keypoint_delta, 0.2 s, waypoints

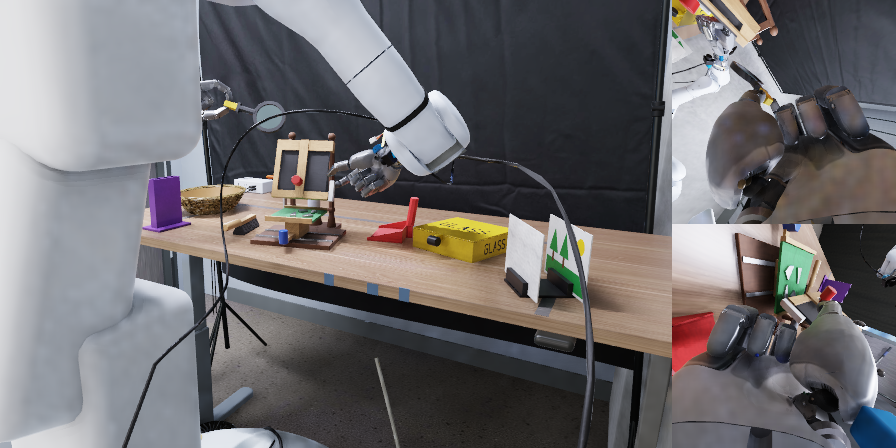R -5 183 1220, -92 38 -8, -20 -64 -74, 42, tips -49 -140 237, -46 -189 236, -20 -146 137, 1 -147 132, 19 -153 122. L -260 7 1257, 95 30 9, 24 -89 39, 12, tips -30 159 229, -31 179 230, -8 146 136, 12 148 131, 31 154 121. Camera 336, 0 23 97, 100 -1 0

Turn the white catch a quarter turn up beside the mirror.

R506501519502503503500498497t500500500i500500500 L500500500497511495503490505t500500500i500500500m500500500
